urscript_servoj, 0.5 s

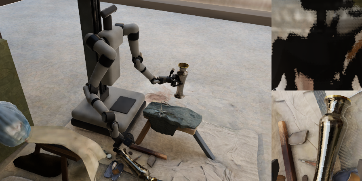R joints 21 28 42 -102 18 63 -43, 388 -480 265, 57 17 -80, -24 -90 -36, 89. L joints 2 10 26 -38 18 -51 -33, 503 406 260, 99 12 2, 12 -99 2, 75. Torso joints 191. Base. Camera 799 -1383 1372, -31 76 -56, 93 38 0
servoj([0.3678, 0.4925, 0.7360, -1.7832, 0.3099, 1.1042, -0.7491]) # right
rq_move(2) # right
servoj([0.0349, 0.1660, 0.4523, -0.6713, 0.3103, -0.8966, -0.5792]) # left
rq_move(41) # left
set_torso([0.191])
set_base([0.000, 0.000, 0.0000])

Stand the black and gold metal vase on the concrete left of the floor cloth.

servoj([0.3741, 0.4990, 0.7512, -1.8185, 0.3182, 1.1389, -0.7491]) # right
servoj([0.0453, 0.1704, 0.4541, -0.6946, 0.3100, -0.8811, -0.5816]) # left
rq_move(154) # left
set_torso([0.178])
set_base([0.000, 0.000, 0.0004])
